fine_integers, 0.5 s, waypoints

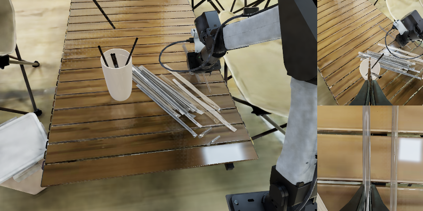R 463 -215 16, 48 4 -88, 9 -100 1, 7. L 299 106 428, 63 -43 -65, -56 -83 1, 4. Camera -88 -1 563, 59 -10 -80, -10 -99 5
46319,-21506,1612,-30279,-1443,-7687,661,29935,10570,42765,25251,-7723,11631,401

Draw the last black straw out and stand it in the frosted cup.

46459,-21457,2409,-30254,-1447,-7826,2161,31541,9281,35695,26499,-8159,9745,110
